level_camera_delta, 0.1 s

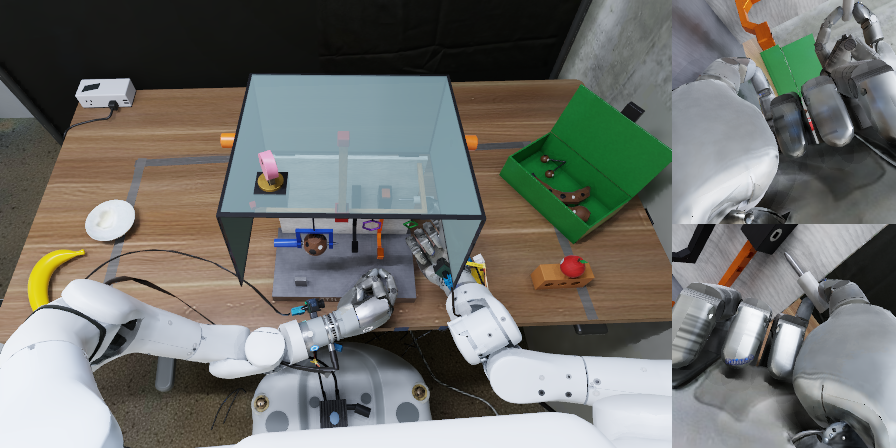R 173 675 451, -51 -30 81, 6 -95 -31, 11, tips -57 -154 226, -56 -172 226, -28 -145 132, -7 -147 129, 13 -153 122. L 91 815 369, 19 1 98, 92 -35 -17, 0, tips -58 164 211, -61 171 214, -33 152 123, -12 153 120, 8 160 113. Camera 868, 0 86 51, 100 0 0

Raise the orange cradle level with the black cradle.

R500500500500500500489t500500500r500500500 L499498509500499500500i500500500r500500500
